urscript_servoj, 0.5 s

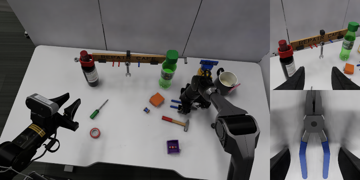R joints 14 131 -89 9 51 105, 419 -175 15, 1 16 -99, -99 14 1, 62. L joints -21 37 -36 -4 22 4, 243 217 343, 88 -34 -34, -36 -93 1, 36. Camera -4 -7 938, 46 5 -89, 12 -99 0
servoj([0.2420, 2.2939, -1.5612, 0.1620, 0.8960, 1.8259]) # right
rq_move(96) # right
servoj([-0.3624, 0.6533, -0.6255, -0.0658, 0.3764, 0.0645]) # left
rq_move(163) # left

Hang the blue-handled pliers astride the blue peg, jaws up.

servoj([0.2469, 2.2990, -1.5541, 0.1796, 0.8729, 1.8047]) # right
rq_move(187) # right
